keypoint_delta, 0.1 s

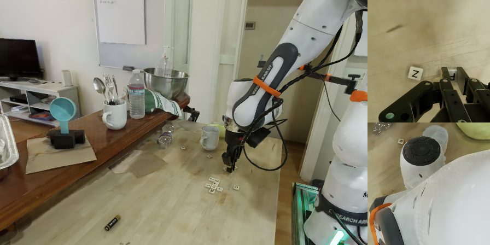R 206 492 750, 0 100 0, -62 0 -78, 17. Camera 518, 2 38 92, 100 -5 0

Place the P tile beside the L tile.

R465483475489501488512501513
